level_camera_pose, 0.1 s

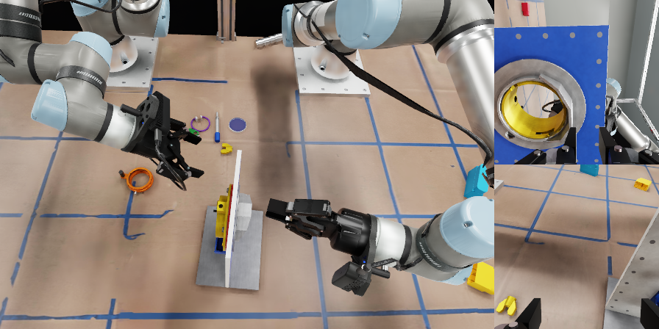R -67 626 367, 78 62 5, 13 -9 -99, 88. L 77 530 210, -96 1 29, -1 -100 2, 23. Camera 814, 5 87 49, 100 -6 0
R483657342578562505513491401088 L519632302404501529499400502023

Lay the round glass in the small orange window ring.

R482659348574566508518491402088 L519632302404501529499400502022
